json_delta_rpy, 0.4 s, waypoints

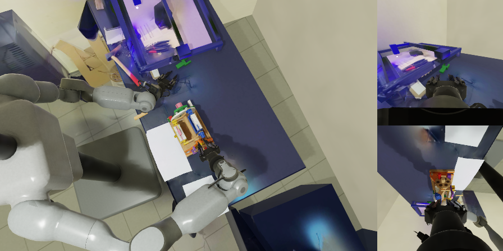R 592 -131 226, -7 71 -70, -99 -12 -2, 24. L 615 319 40, 70 57 -43, 63 -78 -2, 38. Camera 461 -308 1344, 9 23 -97, 93 -36 0

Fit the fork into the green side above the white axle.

{"right": {"position": {"x": 0.1, "y": -0.1, "z": -0.2}}, "left": {"position": {"x": 36.5, "y": 42.2, "z": -25.0}, "rotation": {"roll": 0.4, "pitch": -0.6, "yaw": 1.5}}}
